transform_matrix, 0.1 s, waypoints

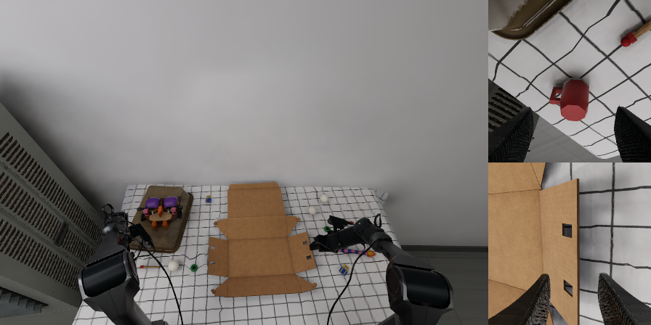R 300 -229 81, 12 47 -87, 6 -88 -47, 36. L 252 506 88, -13 28 -95, -68 -72 -12, 62. Camera -67 48 936, 69 1 -73, 1 -100 0
right matrix: 0.991 0.062 0.121 0.300 -0.003 -0.881 0.474 -0.229 0.136 -0.470 -0.872 0.081; gripper: 0.036
left matrix: 0.718 -0.683 -0.131 0.252 -0.635 -0.721 0.277 0.506 -0.284 -0.116 -0.952 0.088; gripper: 0.062

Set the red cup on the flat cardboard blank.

right matrix: 0.991 0.062 0.119 0.300 -0.003 -0.875 0.484 -0.229 0.134 -0.480 -0.867 0.080
left matrix: 0.691 -0.700 -0.178 0.247 -0.650 -0.710 0.269 0.511 -0.315 -0.071 -0.946 0.081; gripper: 0.061
